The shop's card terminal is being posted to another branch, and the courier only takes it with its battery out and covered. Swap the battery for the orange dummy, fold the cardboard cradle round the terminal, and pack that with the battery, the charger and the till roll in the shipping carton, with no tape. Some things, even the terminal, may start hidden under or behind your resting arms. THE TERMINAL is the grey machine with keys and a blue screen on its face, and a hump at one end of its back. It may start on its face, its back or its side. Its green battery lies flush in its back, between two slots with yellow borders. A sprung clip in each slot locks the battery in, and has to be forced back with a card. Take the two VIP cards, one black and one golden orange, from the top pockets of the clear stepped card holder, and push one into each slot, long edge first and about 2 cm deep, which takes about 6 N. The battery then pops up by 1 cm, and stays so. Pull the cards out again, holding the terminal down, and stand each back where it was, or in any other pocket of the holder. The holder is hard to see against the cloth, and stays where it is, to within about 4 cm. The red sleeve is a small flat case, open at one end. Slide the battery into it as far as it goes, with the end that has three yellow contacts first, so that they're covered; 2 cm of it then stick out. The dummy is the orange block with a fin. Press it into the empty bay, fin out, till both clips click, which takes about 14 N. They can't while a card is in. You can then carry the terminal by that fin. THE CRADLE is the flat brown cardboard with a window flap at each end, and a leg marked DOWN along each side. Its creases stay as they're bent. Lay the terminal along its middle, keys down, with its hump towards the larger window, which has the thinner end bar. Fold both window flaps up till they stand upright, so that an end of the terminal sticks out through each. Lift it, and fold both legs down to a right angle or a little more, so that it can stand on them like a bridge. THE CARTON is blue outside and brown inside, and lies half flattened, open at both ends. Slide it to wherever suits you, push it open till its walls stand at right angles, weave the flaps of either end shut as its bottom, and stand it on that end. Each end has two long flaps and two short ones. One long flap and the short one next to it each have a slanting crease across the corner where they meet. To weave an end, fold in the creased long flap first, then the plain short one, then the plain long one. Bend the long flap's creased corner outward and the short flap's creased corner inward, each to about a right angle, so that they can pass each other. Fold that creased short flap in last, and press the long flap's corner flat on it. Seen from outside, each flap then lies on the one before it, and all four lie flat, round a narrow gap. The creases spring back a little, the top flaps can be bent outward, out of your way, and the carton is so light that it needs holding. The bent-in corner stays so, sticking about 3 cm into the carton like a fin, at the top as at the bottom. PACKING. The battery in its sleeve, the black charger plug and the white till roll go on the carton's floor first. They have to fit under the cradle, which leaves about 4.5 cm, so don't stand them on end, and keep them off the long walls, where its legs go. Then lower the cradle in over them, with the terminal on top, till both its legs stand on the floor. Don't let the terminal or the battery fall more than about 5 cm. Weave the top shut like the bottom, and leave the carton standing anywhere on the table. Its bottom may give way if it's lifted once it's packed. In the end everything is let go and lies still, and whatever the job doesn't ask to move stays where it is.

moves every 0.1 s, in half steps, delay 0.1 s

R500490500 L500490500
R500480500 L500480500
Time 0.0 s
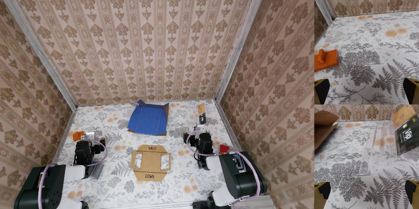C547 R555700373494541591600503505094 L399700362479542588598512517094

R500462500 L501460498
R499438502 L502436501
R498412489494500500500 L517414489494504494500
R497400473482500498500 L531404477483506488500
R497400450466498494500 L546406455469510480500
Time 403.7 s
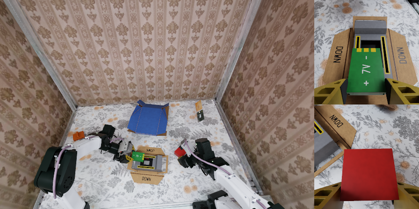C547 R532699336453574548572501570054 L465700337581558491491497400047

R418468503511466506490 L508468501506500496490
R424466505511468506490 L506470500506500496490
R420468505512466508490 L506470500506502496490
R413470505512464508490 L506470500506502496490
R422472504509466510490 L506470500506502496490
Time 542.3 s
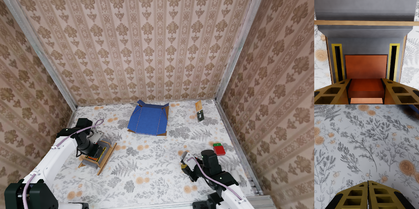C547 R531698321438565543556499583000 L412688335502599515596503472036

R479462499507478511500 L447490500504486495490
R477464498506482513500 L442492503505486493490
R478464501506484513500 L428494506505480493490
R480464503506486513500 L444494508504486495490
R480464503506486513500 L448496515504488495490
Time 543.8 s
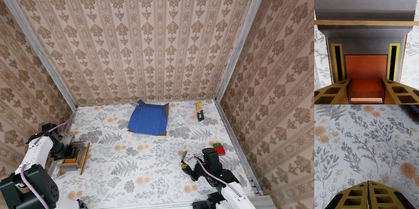C547 R530696320436566540552499586000 L380694333498599512599501510036

R482472502505490510500 L496518524510504497490
R482474502505490510500 L496512524511504498490
R484474503505490510500 L496510524511504500490
R484474503505490510500 L497508520510504497490
R482474502505490510500 L496506522510504497490
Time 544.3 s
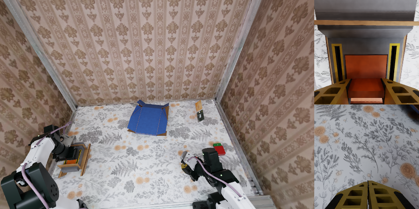C547 R530696320436565540552499586000 L380698333498599512599501510036

R482474502505490510500 L497508520510504497490
R482474502505490510500 L497508520510504497490
R482474502505490510500 L498510518510504497490
R484472503505490510500 L497508520510504497490
R485476501505490510500 L497508520510504497490
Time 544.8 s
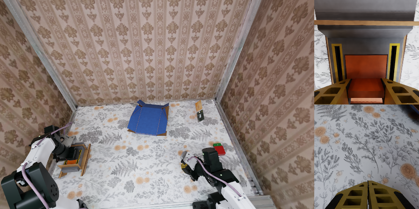C547 R530696320435565539551499586000 L380699333498599512599501510036

R489482500504492508500 L497508520510504497490
R492488499504494506500 L497510520508504496490
R493490502504496506500 L498510518508504496490
R495490502502496505500 L497510520508504496490
R495490502502496505500 L498510518510504497490
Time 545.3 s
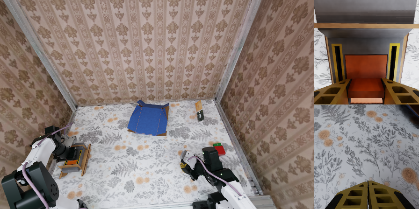C547 R529694320433563538549500587000 L380700333498599512599501510036

R495490502503498503500 L498510518510504497490
R495490502505498504500 L498508518510504497490
R495490502505498504500 L498504518510504497490
R497490503 L498504518507504498490
R495490502 L498504518507504498490
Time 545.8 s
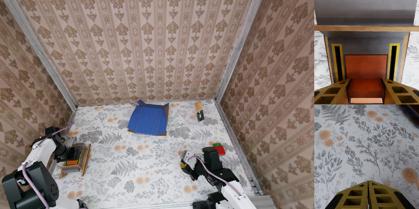C547 R529694320432563538549500587000 L380701334498599513600501510036

R495492502 L498504518507504498490
R495492502 L498504516507504498490
R497492503 L498504518507504498490
R497492503 L498504516507504498490
R497492503 L498504516507504498490
R495492502 L498504516507504498490
R495492502 L498504518507504498490
R495492502 L498504518507504498490
R497492503 L498504516507504498490
R497492503 L499504515505504498490
R495492502 L500504513505504498490
R495492502 L500502513505504498490
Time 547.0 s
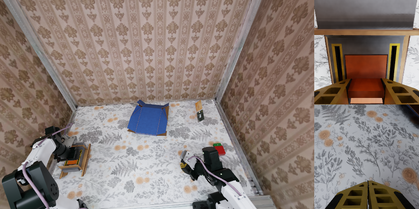C547 R529694320432563538549500587000 L379701334498599514600501509036

R495492502 L500502513505504498490
R497492503 L500502513505504498490
R495490502 L500502511505502498490
R497492503 L500502511505502498490
R495492502 L500502511505502498490
R497492503 L499502508
R495492502 L499502508
R497492503 L499502508
R495492502 L499502508
R495492502 L499502508
R495492502 L499502508
R497492503 L500502506
R497492503 L499500504
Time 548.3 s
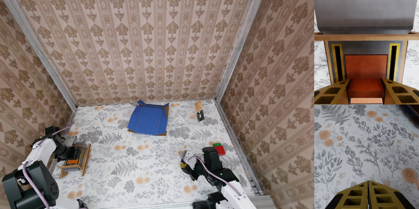C547 R529694320432563538549500587000 L379701335498599515600500508036

R497492503
R495492502 L500500500501500498530
R495492502 L500500500501500498530
R495492502 L500500500500500500525
R497490503
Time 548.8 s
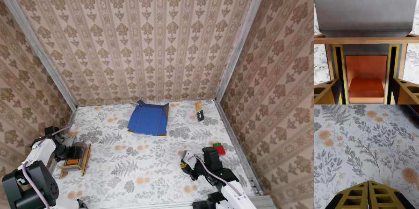C547 R529694320432563538549500587000 L379701336499599517600500508064

R495490502
R495492502
R495492502
R497492503
R497492503
R495492502
R495492502
R495492502
R497492503
R497492503
R497492503
R495492502
R495492502
R495492502
R497492503
R497492503 L500490500498500499481
R497492503 L500480500500500500481
R495492502 L498458499500500500490
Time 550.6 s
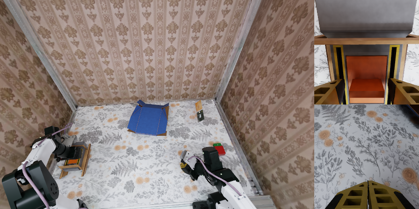C547 R529694320432563538549500587000 L379701336499599517600500508050

R495492502 L497436501
R495492502 L509412512502500494500
R497492503 L524402515502500488500
R495492502 L551418524502500475500
R495492502 L576442531503500463500
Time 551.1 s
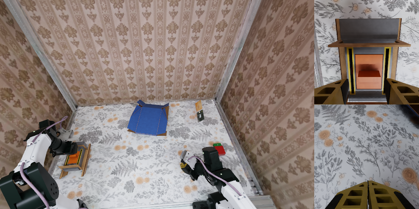C547 R529694320432563538549500587000 L378689339499598519600499508045

R495492502 L582468531500500458500
R497492503 L585478535500500453500
R497492503 L586476543503498450500
R495492502 L578474543503498456500
R495492502 L583474547506496453500
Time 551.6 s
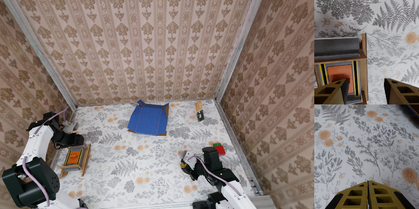C547 R529694320432563538549500587000 L389684346517596521598481506045

R495492502 L586476550505496451500
R497492503 L579476545505496455500
R497492503 L582478550506498453500
R497492503 L584478555507498451500
R495492502 L574478554507498456500
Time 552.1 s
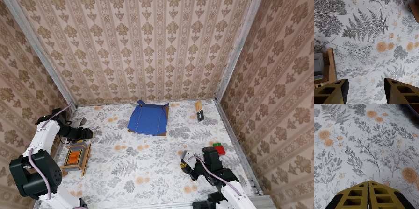C547 R529694320432563538549500587000 L403683355541588523590457505045

R495492502 L576480561510498455500
R495492502 L578480566513496452500
R495492502 L570478565515498457500
R495492502 L574480571516498455500
R497492503 L578482574517498453500
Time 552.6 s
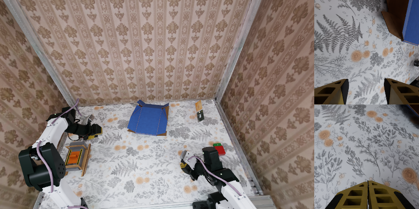C547 R529694320432563538549500587000 L416685363560576523578437506045

R497492503 L571484570515498457500
R495492502 L573488570514498454500
R495492502 L574494571516500450500
R497494503 L569496563512500453500
R497492503 L572506560512502453500
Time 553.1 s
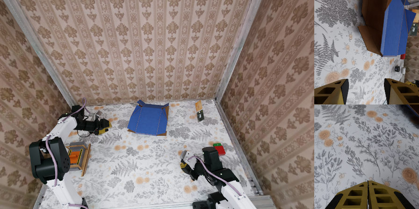C547 R529694320432563538549500587000 L427686374575560528562422503045

R495492502 L569506556512502453500
R495492502 L565506555514502456500
R495492502 L550498545511502464500
R497492503 L543494539511502470500
R497492503 L537492532511502474500
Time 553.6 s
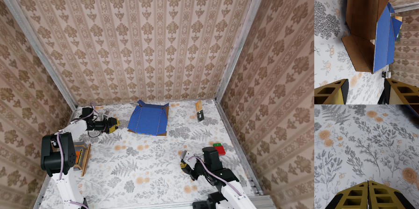C547 R529694320432563538549500587000 L438692382585544530545411502045

R497494503 L537498526510504478500
R495492502 L536502519509506482500
R495492502 L530500517508506484500
R495492502 L524496511507504486500
R495492502 L524496509507504487500
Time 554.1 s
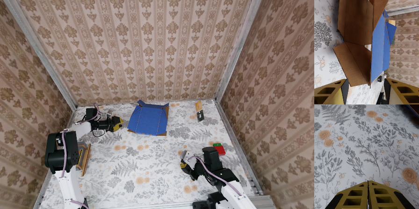C547 R529694320432563538549500587000 L442693386587537532539408500045

R495492502 L525496507506506489500
R497494503 L529496508505506491500
R497494501 L527498508505506491500
R497494501 L521496505505506491500
R497494501 L513496505505504493500
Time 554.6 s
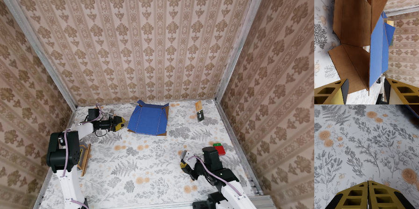C547 R529694320432563538549500587000 L445694387588535532537407499045

R497496501 L510496501505504493500
R496496501 L510496501505504493500
R497496501 L510496501505506493500
R497496501 L511496500505506493500
R497496501 L511496500504506495500
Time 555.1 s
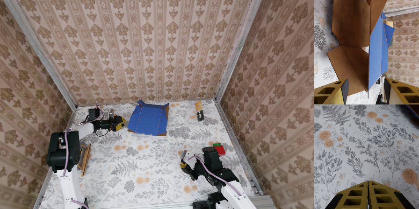C547 R529694320432563538548500587000 L446694388588534533537407499045

R497496501 L511496500504506495500
R497496501 L511496500505506493500
R497496501 L511496500505506493500
R497496501 L511496500504506495500
R497496501 L511496500504506495500
R497496501 L511496500505506493500
R497496501 L511496500505506493500
R497496501 L511496500504506495500
R497496501 L511496500504506495500
R497496501 L511496500505506493500
L511496500505506493500
L511496500504506495500
L518500502505506493500
L527502508505506493500
L538506512505506493500
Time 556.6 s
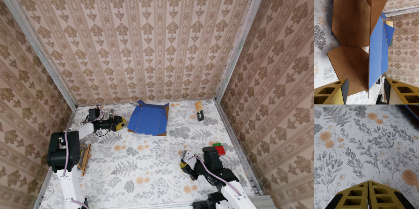C547 R528694320431562538548500588000 L446694388588534533536407499045

L544508514505506493500
L543506515505504493500
L538504518506502494500
L527500518508500496500
L523502519508500496500
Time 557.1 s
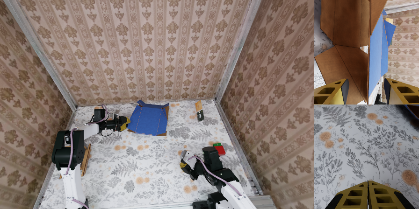C547 R528694321431562538548500588000 L452696389590533530534406499045

L521504518508500496500
L522506516506500496500
L522504516505500498500
L522500514507500498500
L522500516507500498500
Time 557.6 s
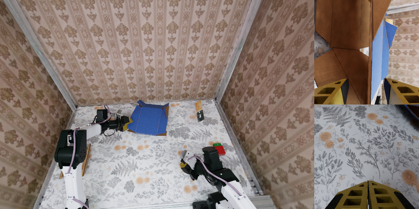C547 R528694321431562538548500588000 L456698390590532530533406500045

L521498518508500496500
L515498516508500496500
L512496515510502497500
L511492512509502499500
L509492512509502499500
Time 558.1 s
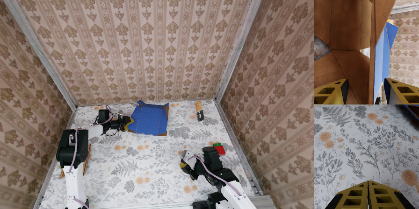C547 R528694321431562538548500588000 L458699391590532530533406500045

L509492512509502499500
L509492512509502499500
L509492512509502499500
L509492512509502499500
L509490512509502499500
L507490511507502498500
L504490508507500498500
L500492506
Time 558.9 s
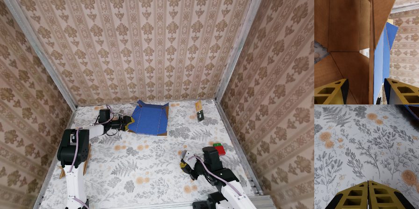C547 R528694321431562538548500588000 L459699391590531530533406498045

L501492504
L499496502
hold
L499498502501500498460
L499498502498500499460
